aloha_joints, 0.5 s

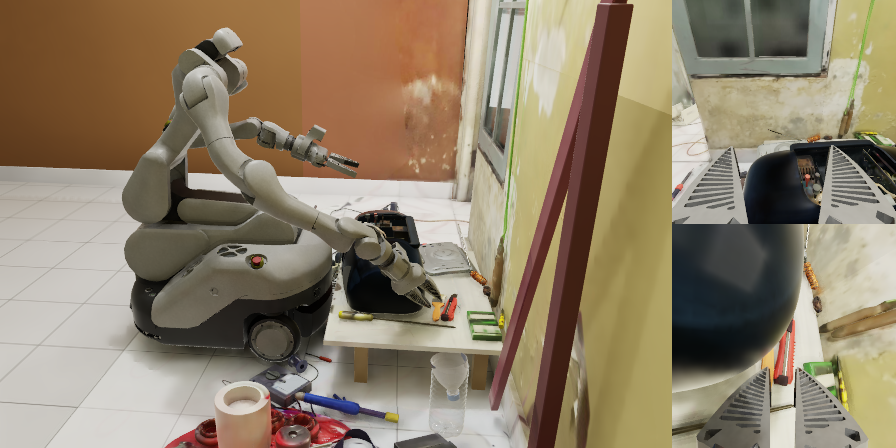R joints -20 -31 -39 -49 -27 14 28, 681 -207 234, 59 38 -71, 79 -9 61, 32. L joints 108 -1 -4 -160 -2 33 -3, 408 246 515, 93 1 -37, 0 -100 -1, 119. Camera 549 -1830 1065, -9 93 -34, 99 10 0
[1.888, -0.020, -0.077, -2.795, -0.031, 0.584, -0.049, 0.99, -0.354, -0.542, -0.681, -0.850, -0.470, 0.243, 0.487, 0.27]

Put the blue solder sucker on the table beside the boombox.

[1.888, -0.020, -0.077, -2.795, -0.031, 0.584, -0.049, 0.99, -0.742, -0.723, -0.432, -1.565, -0.379, -0.352, 0.534, 0.28]
